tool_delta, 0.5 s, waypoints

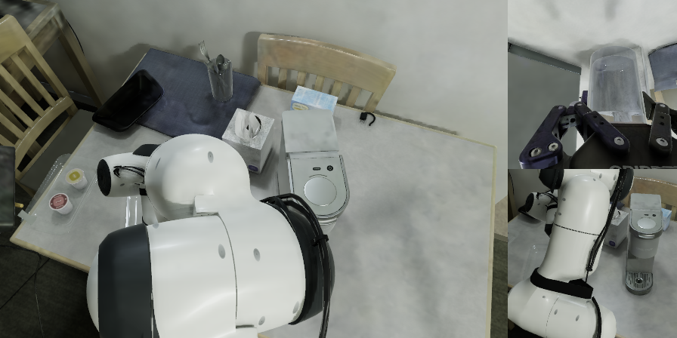R -78 824 506, 60 65 47, -62 1 78, 73. Camera 946, 0 86 51, 100 0 0

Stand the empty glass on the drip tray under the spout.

R452415413459552466460
